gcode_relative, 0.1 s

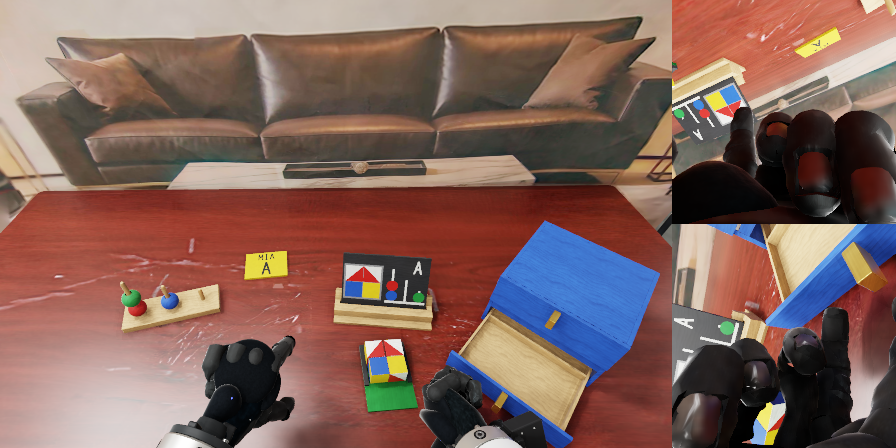R 383 -233 41, 27 -78 -56, -87 -44 20, 30, tips -55 -135 167, -27 -169 162, -30 -151 102, -14 -149 95, -3 -130 70. L 405 80 99, 41 -35 -84, 91 5 42, 57, tips -44 122 204, -24 183 197, -1 133 118, 2 131 100, 14 126 83. Camera 165 -9 616, 73 1 -68, 1 -100 0

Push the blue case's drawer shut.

T1 G91 G1 X0.1 Y-1.6 Z-0.7 A0.0 B0.0 C0.0 S30.3
T2 G91 G1 X0.0 Y0.0 Z0.0 A0.0 B0.0 C0.0 S59.8
